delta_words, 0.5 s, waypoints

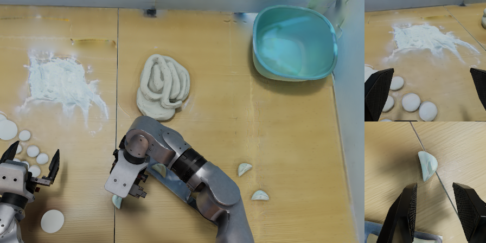R -19 787 51, -25 84 -49, -90 -2 43, 35. L -203 760 121, 19 32 93, 98 -1 -19, 82. Camera 839, 14 96 25, 99 -15 0

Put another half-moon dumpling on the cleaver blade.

R left 3 near 1 ccw 8 tipright 1 open 1 L right 0
